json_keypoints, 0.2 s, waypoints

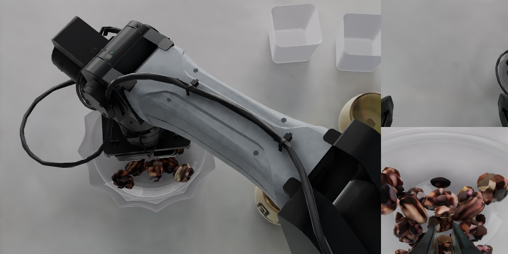R 286 64 34, -2 -2 -100, 11 -99 2, 16. L 273 328 306, 46 1 -89, 1 -100 -1, 98. Camera 63 11 772, 32 0 -95, 1 -100 0
{"right": {"points": [287.9, 67.3, 154.0, 283.6, 82.2, 33.7, 287.5, 46.6, 34.5]}, "left": {"points": [218.0, 327.3, 413.0, 273.3, 269.2, 305.8, 272.5, 387.4, 306.6]}}

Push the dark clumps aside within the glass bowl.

{"right": {"points": [289.2, 70.0, 154.2, 282.2, 106.4, 33.4, 290.8, 27.9, 35.1]}}
